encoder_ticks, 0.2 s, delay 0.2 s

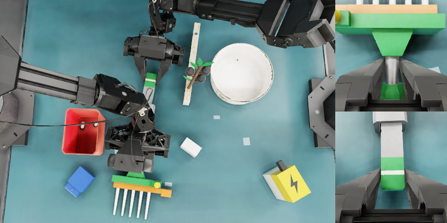R joints -25 51 -26 -134 -84 60, 89 55 31, -71 15 -69, 18 98 3, 28. L joints -3 24 19 -38 58 118, -129 84 20, -53 9 -85, 13 99 2, 15. Camera -158 7 791, 20 0 -98, 1 -100 0
1761,2623,1750,518,1094,2733,28,2017,2317,2260,1611,2706,3389,15

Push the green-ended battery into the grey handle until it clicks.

1807,2610,1779,536,1118,2742,15,2020,2315,2261,1614,2705,3390,0
